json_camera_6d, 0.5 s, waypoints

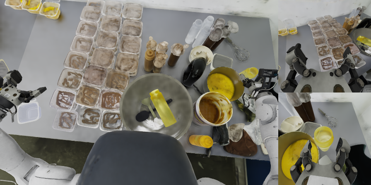R 605 -93 811, 7 -76 65, 100 7 -3, 86. L -427 -54 599, 47 -72 51, 87 47 -14, 121. Camera 907, 0 -26 -97
{"right": {"position": [0.605, -0.093, 0.811], "rotation": [0.022, -0.647, -0.762, 0.997, 0.067, -0.029], "gripper": 0.086}, "left": {"position": [-0.427, -0.054, 0.599], "rotation": [0.135, -0.508, -0.851, 0.874, 0.466, -0.140], "gripper": 0.121}}

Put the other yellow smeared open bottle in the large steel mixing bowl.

{"right": {"position": [0.604, -0.103, 0.817], "rotation": [0.029, -0.640, -0.768, 0.997, 0.070, -0.021], "gripper": 0.083}, "left": {"position": [-0.427, -0.054, 0.599], "rotation": [0.135, -0.508, -0.851, 0.874, 0.466, -0.140], "gripper": 0.121}}
